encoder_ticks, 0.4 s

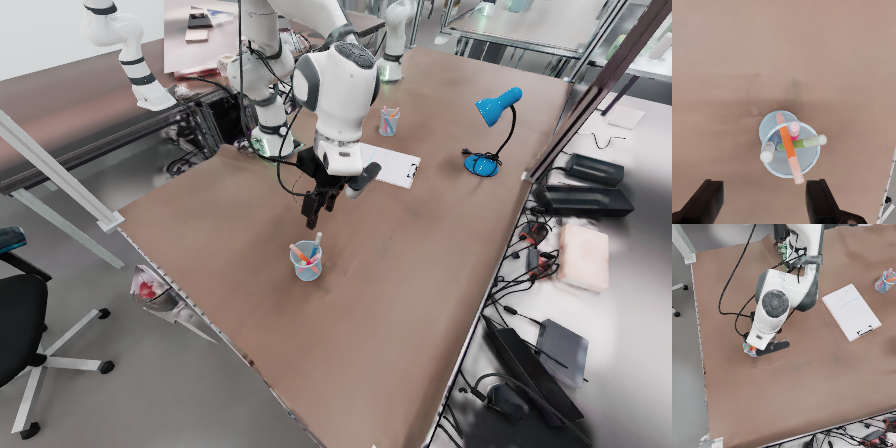R joints -7 17 -21 -106 -9 123 -28, 539 -325 210, -9 -21 -97, 12 -97 20, 63. Camera 820 -624 699, -38 49 -78, 79 61 0
1971,2237,1805,838,1951,3447,1726,63

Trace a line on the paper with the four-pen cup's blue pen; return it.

done
